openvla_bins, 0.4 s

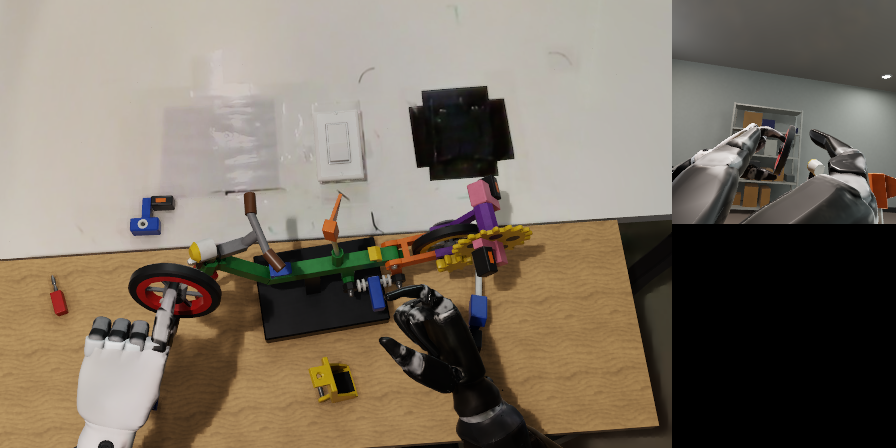R 54 98 853, -81 -26 -52, 14 -95 27, 38, tips 15 84 170, 14 137 190, 6 91 124, -8 97 116, -31 110 118. L -172 86 884, 28 -76 59, 19 -56 -81, 59, tips -14 85 165, -13 160 170, -3 110 116, 11 112 111, 35 114 109. Camera 1118, 0 -35 -94

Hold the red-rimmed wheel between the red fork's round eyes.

128 128 127 129 129 128 98 128 128 128 128 128 128 128 128 128 128 128 128 128 128 128 171 130 119 159 117 138 34 128 128 128 128 128 128 128 128 128 128 128 128 128 128 128
